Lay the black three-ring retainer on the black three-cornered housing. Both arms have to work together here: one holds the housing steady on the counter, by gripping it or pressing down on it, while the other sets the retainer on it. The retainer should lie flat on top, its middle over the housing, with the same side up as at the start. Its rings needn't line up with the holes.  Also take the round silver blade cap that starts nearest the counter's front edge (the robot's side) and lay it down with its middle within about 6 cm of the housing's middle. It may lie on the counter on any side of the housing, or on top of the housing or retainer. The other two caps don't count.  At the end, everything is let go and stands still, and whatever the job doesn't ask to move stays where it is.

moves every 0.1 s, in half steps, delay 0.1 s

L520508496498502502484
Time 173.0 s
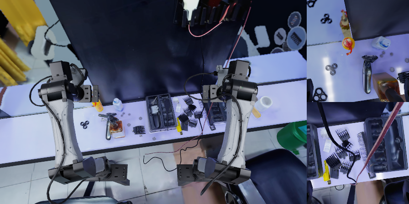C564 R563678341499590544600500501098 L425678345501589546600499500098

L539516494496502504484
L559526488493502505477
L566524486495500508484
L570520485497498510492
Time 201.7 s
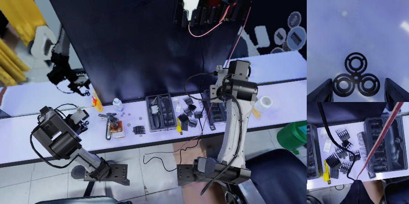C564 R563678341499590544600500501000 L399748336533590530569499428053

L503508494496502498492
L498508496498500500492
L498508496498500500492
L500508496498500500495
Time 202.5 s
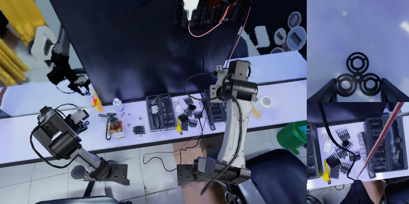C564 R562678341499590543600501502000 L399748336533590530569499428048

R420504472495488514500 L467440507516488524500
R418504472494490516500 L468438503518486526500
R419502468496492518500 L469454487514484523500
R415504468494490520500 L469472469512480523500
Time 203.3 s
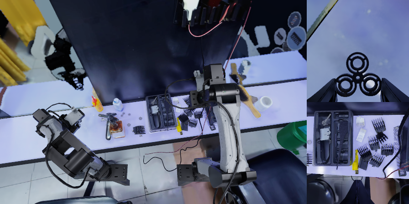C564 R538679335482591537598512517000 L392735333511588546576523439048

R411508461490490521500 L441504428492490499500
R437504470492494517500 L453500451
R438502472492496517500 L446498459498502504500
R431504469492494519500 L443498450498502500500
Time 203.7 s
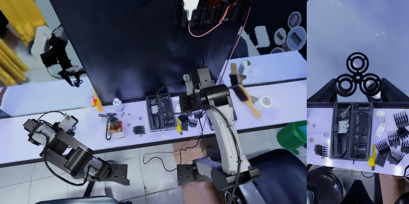C564 R527681331474592531595520522000 L387737323511590543580517443048

R415506464492490521500 L432504437498500498500
R437504470492496519500 L446502455
R437504470490496519500 L448502455500504504500
R429504467490494519500 L447502447500502502500
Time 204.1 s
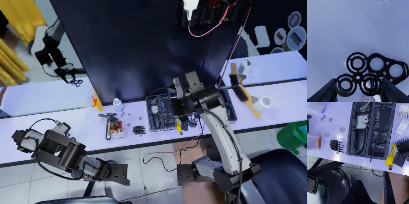C564 R516682327465590526592528527000 L380738314514590541583512445048

R416506460488492521500 L436504433498500502500
R439506468490496517500 L450504453
R439506468488498517500 L458502462497504506500
R431508467486496517500 L463502464496504504500
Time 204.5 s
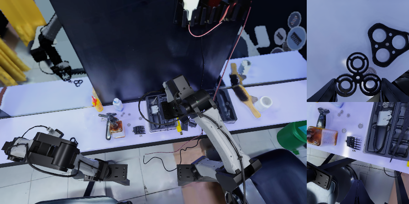C564 R505683323457588521588535531000 L374739306514590541584511447048

R418508460484492519500 L458504456494502501500
R441510468487496515500 L465506464494502503500
R439514468485496513500 L474504475496504504500
R431512467483494514500 L483502486496504504500
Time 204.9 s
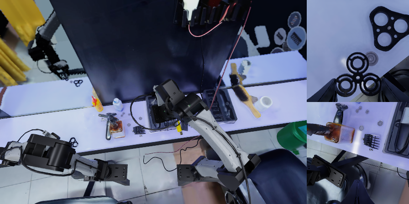C564 R494684318450585516584543534000 L371740302515590540584509447048

R417512462482490516500 L483500488496502504500
R441514468483494512500 L483500486
R441514466483494512500 L483500488
R431510465483494514500 L483500488
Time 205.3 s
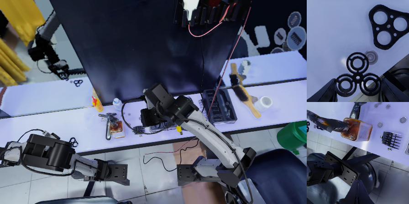C564 R483684314443581509578551536000 L370739302515591539584509447048

R418512458482490516500 L485500488
R441514464483494508500 L485500488
R443512464483494508500 L485502488
R433506465485492513500 L485502488
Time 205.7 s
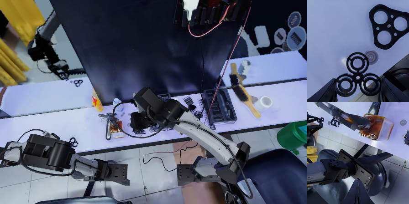C564 R471685310437577503572558537000 L370739302515591539584509447048

R418506460482488516500 L485500488
R443510466483492510500 L485500488
R443508466483492510500 L485500488
R433504465485490513500 L485500488
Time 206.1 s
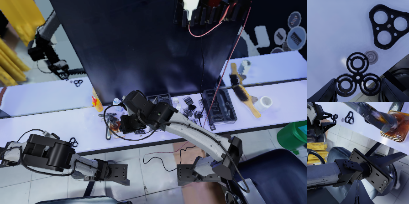C564 R460685306430572496566565538000 L370739302515591539584509447048

R418506458485488515500 L485502488
R441508466485490509500 L487502489
R441502468487490511500 L493502491
R431494469488490515500 L492500495
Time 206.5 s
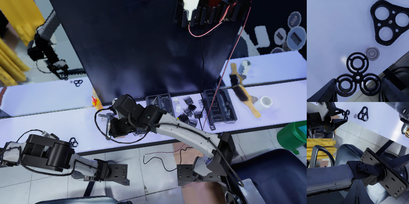C564 R449687303427567489559571538000 L369740301515591538584509446048

R415494464488488519500 L492500495
R439494470489490513500 L492500495
R438492472489492513500 L494502495
R426488473490490517500 L494502495
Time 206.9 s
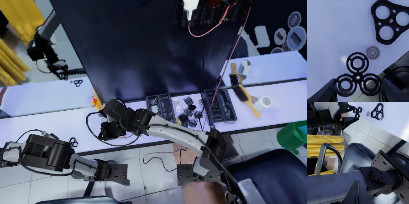C564 R439689299423561484553576538000 L369739301515591538584509446048

R411490469492488519500 L494502495
R436498474491490511500 L494502495
R440504478493494511500 L494500495
R430502481496496516500 L496500496
